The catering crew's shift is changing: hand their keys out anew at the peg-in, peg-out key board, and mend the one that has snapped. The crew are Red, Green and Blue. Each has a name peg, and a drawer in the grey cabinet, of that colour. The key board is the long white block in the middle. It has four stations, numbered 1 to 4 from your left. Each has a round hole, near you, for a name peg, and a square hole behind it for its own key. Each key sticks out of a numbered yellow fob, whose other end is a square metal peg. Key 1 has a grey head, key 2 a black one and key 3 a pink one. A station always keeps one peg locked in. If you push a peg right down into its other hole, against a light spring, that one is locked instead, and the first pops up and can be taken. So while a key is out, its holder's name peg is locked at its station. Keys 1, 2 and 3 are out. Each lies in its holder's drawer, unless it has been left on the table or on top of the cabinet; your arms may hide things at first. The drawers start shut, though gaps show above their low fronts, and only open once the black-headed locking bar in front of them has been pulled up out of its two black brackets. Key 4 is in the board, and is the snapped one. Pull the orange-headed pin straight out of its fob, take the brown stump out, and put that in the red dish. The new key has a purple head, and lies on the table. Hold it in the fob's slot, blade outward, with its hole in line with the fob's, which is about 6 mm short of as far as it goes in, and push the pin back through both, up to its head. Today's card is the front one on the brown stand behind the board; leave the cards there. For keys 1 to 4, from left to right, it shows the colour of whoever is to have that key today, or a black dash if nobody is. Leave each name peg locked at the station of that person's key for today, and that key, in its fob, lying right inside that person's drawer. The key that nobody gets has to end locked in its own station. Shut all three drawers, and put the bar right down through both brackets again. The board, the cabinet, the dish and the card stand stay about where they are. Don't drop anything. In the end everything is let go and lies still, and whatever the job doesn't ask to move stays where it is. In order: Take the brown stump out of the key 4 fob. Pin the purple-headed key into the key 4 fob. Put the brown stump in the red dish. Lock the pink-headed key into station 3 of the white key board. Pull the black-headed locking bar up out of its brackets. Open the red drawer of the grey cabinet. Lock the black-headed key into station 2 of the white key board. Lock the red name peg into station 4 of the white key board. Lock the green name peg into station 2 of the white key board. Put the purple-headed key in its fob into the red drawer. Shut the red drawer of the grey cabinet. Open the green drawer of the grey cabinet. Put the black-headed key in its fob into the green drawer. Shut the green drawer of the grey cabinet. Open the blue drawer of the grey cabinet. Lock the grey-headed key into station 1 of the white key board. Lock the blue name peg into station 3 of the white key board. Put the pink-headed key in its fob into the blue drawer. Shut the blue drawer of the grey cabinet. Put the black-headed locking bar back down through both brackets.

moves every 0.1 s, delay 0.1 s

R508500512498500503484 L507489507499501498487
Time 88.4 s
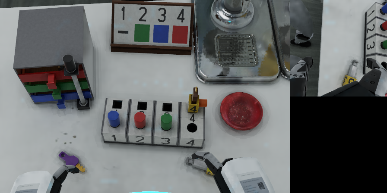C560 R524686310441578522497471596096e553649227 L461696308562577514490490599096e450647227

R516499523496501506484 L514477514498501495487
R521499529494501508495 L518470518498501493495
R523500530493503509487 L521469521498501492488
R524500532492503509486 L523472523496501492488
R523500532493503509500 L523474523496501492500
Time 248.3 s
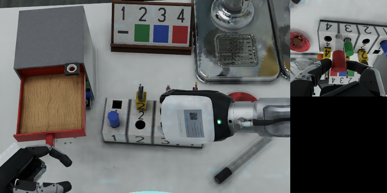C560 R517670336498589546400499497025e575632285 L461668312596527501491530595040e432636234

R516506519503496498490
R513507514502497498490
R512508511501498499490
R509506509
R506507506
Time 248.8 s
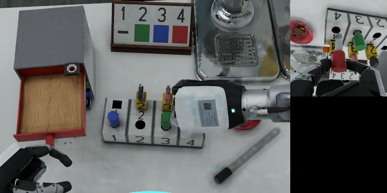C560 R523671342495586551400500492025e574631287 L461668312596527501491530595040e432636234

R504510502
R502511500
R502512500e501497499
R502511500e501496499
R501508499
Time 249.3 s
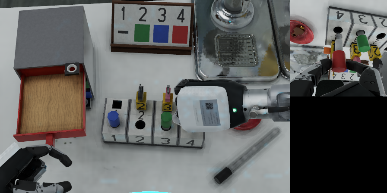C560 R524674344496586551400500491025e574631288 L461668312596527501491530595040e432636234

R500505499
R501503500
R501503499
R501502499
R501502499
R501502500
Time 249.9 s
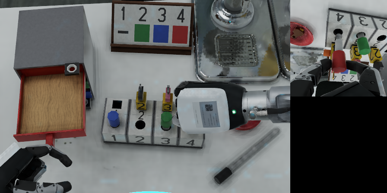C560 R524675343495586551400500491025e574631288 L461668312596527501491530595041e432636234

R501502500
hold
hold
hold
R501504500
R501508501
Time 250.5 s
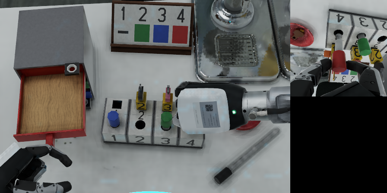C560 R524675343496586550400500492025e574631288 L461668312596527501491530595041e432636234

R501508501
R501506500
R501505499
R501505498
R502505498e503494498
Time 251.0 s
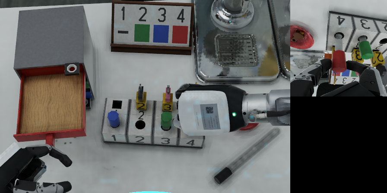C560 R524678343496586550400500492025e574632287 L461668312596527501491530595041e432636234

R501505498e502493499
R500506498
R498508500
R498507501
R500506501
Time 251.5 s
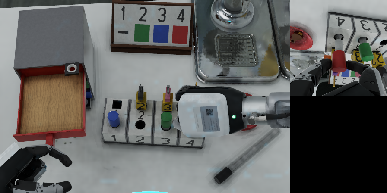C560 R524680343495586551400499492025e574630287 L461668312596527501491530595041e432636234

R500502500
hold
hold
R500504499
R500509499
R501514499
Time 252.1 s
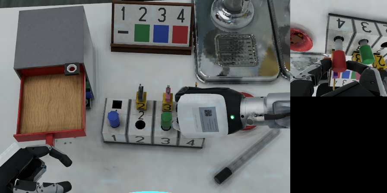C560 R524681344496586550400500492025e574631288 L461668312596527501491530595041e432636234

R501516499
R501513499
R501511499
R501510499e500497501
R501511499e500496502
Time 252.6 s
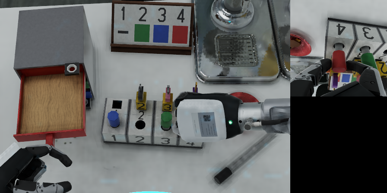C560 R524686344496586551400500492025e573634288 L461668312596527501491530595041e432636234

R501512498
R502512498
R501510498
R501508498
R501506498
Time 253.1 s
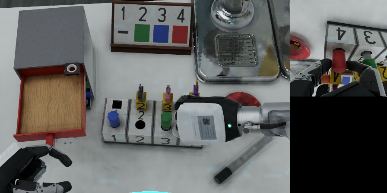C560 R524689344495586551400499492025e573633288 L461668312596527501491530595041e432636234

R502505498
R502504498
R501504498
R501504498
R501504498
